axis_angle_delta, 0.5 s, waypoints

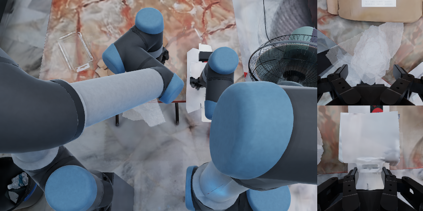R 390 -142 98, 20 0 -98, -1 -100 0, 42. L 421 62 135, -1 1 -100, 66 -75 -1, 85. Camera -36 29 960, 37 0 -93, 2 -100 0

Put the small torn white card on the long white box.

right position: 0.2 -0.2 0.0; rotation: -0.53 -0.85 0.06 0.5; gripper: 0.2
left position: 0.2 -1.0 -0.2; rotation: -0.65 -0.76 0.03 0.4
